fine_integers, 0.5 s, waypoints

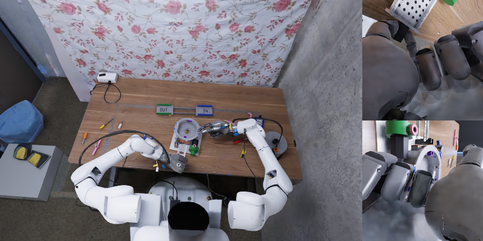R 487 -98 160, -57 81 -15, -54 -22 81, 62, tips -66 -128 230, -64 -204 232, -21 -142 134, -1 -145 130, 17 -145 120. L 303 33 59, 49 -9 -87, -16 -99 1, 12, tips -72 156 213, -73 178 214, -35 150 115, -15 151 116, 7 157 113. Camera -93 26 1264, 51 0 -86, 5 -100 2
48737,-9786,16008,13644,-19553,-20417,6240,-6600,-12829,23006,-6403,-20399,23215,-2058,-14179,13362,-85,-14485,13005,1731,-14547,11955,30317,3280,5913,29775,-2360,7986,1154,-7164,15630,21287,-7264,17814,21398,-3536,14958,11493,-1542,15116,11554,740,15721,11305

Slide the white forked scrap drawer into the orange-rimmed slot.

48755,-9787,16039,13657,-19552,-20414,6501,-6589,-12854,23008,-6388,-20356,23218,-2057,-14177,13364,-87,-14488,13001,1731,-14547,11955,31492,3052,5693,29791,-2389,7949,0,-7168,15621,21292,-7266,17817,21399,-3536,14958,11493,-1542,15116,11554,740,15721,11305
